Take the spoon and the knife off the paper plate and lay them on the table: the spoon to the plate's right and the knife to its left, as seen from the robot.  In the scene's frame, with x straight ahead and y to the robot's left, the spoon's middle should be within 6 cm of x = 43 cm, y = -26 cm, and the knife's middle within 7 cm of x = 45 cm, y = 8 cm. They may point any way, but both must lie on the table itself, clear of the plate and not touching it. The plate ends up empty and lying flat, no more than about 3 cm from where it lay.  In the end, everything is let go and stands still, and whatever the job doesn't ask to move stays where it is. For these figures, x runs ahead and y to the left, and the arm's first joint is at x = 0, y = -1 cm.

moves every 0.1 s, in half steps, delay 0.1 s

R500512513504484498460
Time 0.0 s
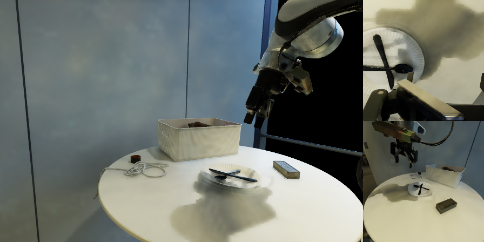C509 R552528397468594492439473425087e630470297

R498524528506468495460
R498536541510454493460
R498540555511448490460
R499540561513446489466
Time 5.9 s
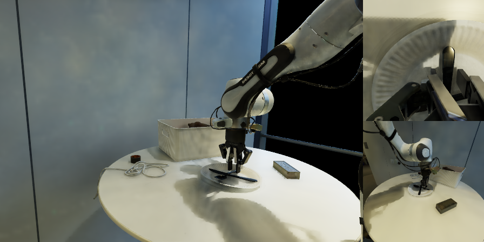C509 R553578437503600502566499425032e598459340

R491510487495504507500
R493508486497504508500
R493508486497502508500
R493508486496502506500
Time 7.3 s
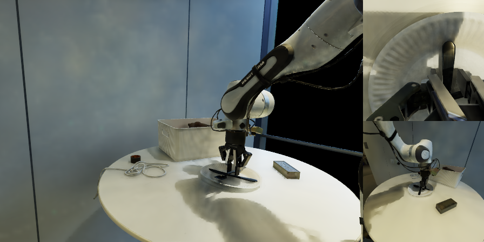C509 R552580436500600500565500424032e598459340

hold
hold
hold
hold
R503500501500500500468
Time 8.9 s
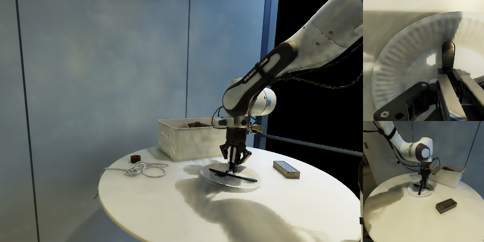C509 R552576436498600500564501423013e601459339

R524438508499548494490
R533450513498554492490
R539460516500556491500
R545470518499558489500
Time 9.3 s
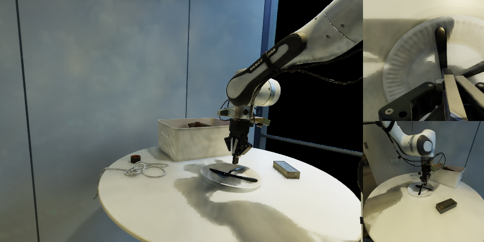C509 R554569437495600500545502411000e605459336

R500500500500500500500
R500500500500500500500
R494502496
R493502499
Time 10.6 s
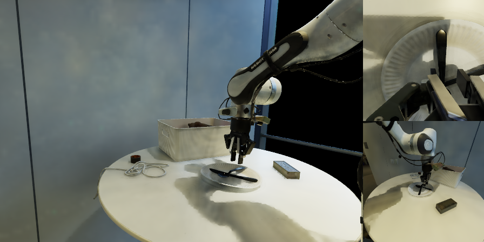C509 R555569437496600499556501417032e604459336

R504544513503494492500
R503540512501496493500
R503534510502498495500
R500530509
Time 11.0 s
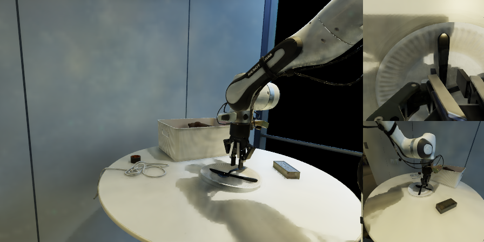C509 R556574437498600499558500418032e602459338

R497528508
R497522508
R495522509
R495522507
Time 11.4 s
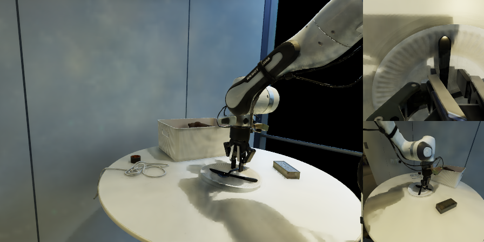C509 R556576437499600500558501418032e601459339

R495522507
R495520507
R495516507
R495512507
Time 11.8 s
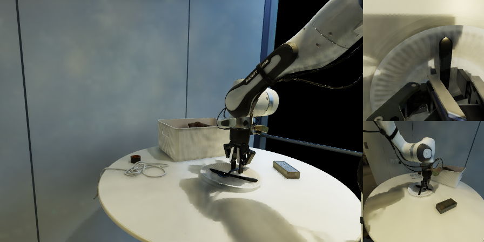C509 R556578437499600500558500419032e600459339

R495510507
R495510507
R495508507
R496506506
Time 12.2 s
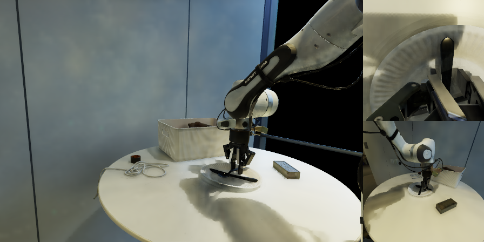C509 R556579437499600500558500419032e599459340

R498502505
R500498504
R500494504
R500494504
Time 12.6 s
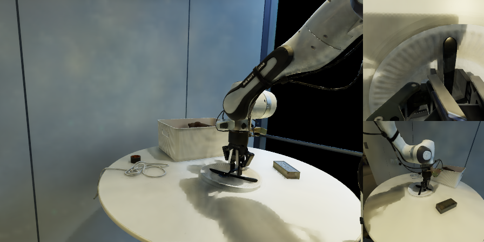C509 R555580438500600500559500419032e598459341

R501496502
hold
hold
hold
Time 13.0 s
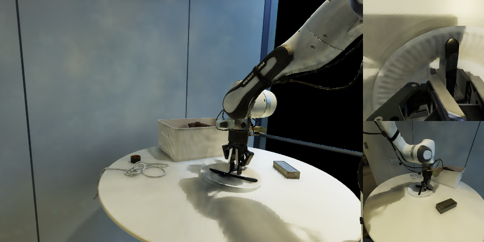C509 R555580439500600501558501419032e598459341

hold
hold
hold
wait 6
R500498500500500500468
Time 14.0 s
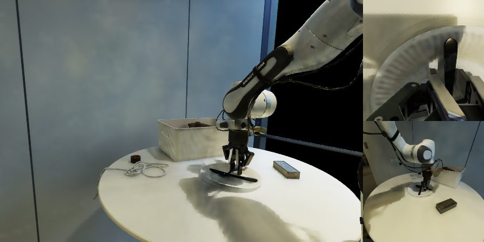C509 R555580438500600500558500419032e598459341

R500498500500500500468
R500498500500500500471
R500498500500500500480
R500498500500500500487
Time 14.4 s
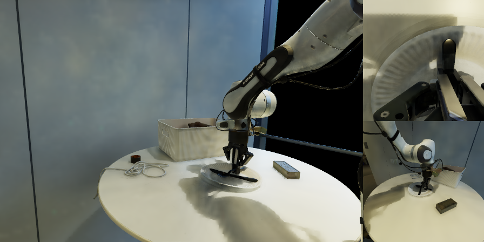C509 R556580438500600500558500419013e598459341

R500498500500500500487
R500480500500500500488
R500462500
R503448501500512500490
R504438500500524500490
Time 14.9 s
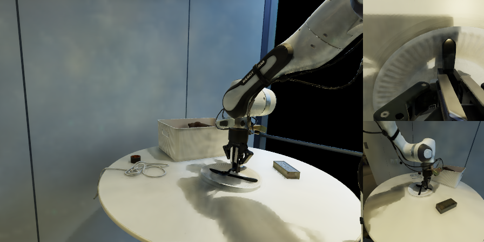C509 R556578439500600499558499419012e598459340

R512440503502540499490
R522446505504550498490
R533458508504556498490
R541466511503558496490
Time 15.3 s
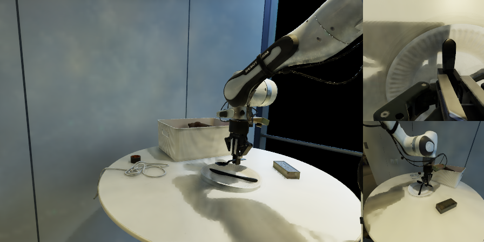C509 R556570439499600498543499410012e601459339

R546474513504558494490
R548478517504560494490
R548486517504560494490
R551490517504560494490
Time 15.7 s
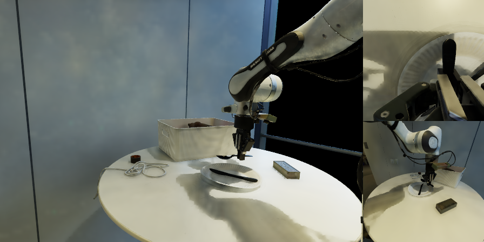C509 R561566442498600498516499401012e603459337

R551494517504560494490
R551496517502560495490
R550498520502560495490
R550500520502560495490
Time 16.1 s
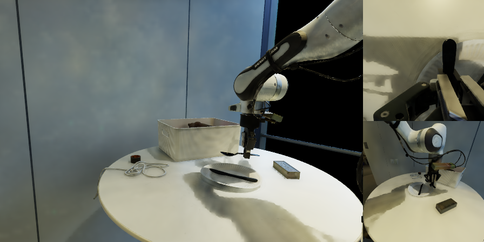C509 R568565444498600499488499401012e603459337

R548506521502560495490
R546512522501562493490
R545520523499562494490
R541528524500562496490
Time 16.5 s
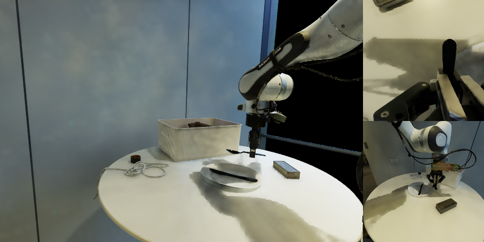C509 R574565446498600499460499408012e603459337

R534536524500562496490
R529544524503562496490
R519550522505552496490
R514550520505542496490
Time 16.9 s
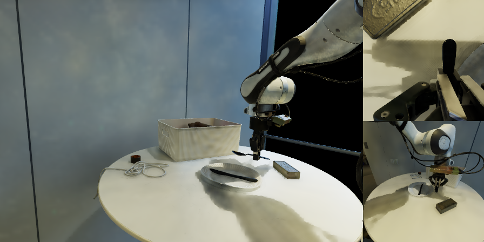C509 R579569448499600498436498423012e601459340

R509548513504530498490
R507544510504520498490
R508540507504514498490
R507536505505510497490
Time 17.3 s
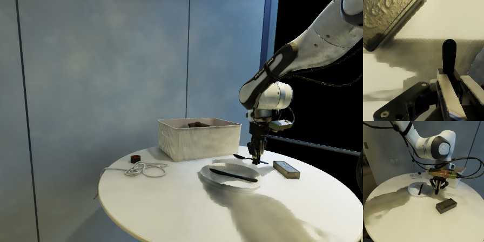C509 R579574449500600497427498431012e598459343

R507530505506508499490
R506528504506508499490
R506528504504508500490
R506526504504506500490
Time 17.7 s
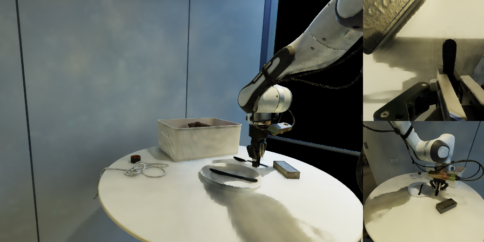C509 R579577449500600498426499432012e596460344

R506526504504506500490
R508522503504506500490
R508518503504504500490
R508516503504504500490
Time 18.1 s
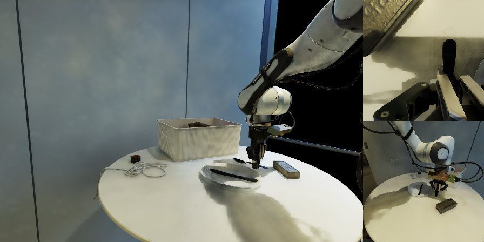C509 R579578449500600498426498433012e596460345

R508514503504504500490
R506514504504504500490
R505512502
R503508501
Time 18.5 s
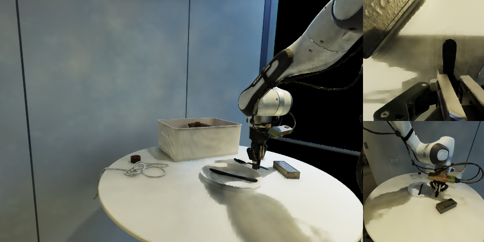C509 R580580450500600499425499434012e596460345

hold
hold
hold
hold
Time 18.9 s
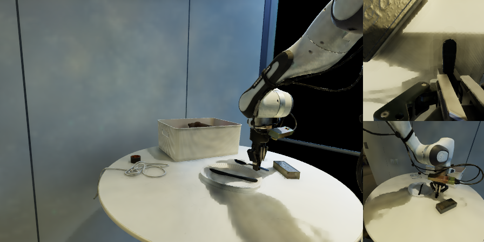C509 R580580450500600500425500434012e596460345

R497498499500500500520
R497498499499500498520
R499498498499500498519
R500498500499500498511
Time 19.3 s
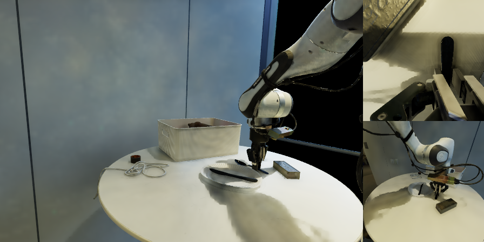C509 R580580450500600500424500435025e595460345

hold
R504498500
R504498500
R504498500
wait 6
R502470499
